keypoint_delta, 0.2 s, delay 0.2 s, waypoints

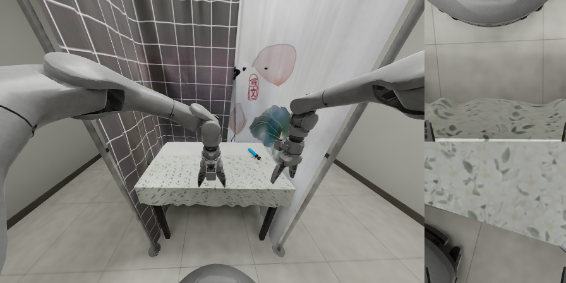R 380 502 483, 1 100 -3, 96 0 29, 119. L -5 501 443, 0 100 8, -100 0 1, 119. Base. Camera 614, 0 48 88, 100 1 0

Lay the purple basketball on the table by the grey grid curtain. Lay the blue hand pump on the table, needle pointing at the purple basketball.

R499500500501500500500501500 L500500500500500500500500500 B520501500
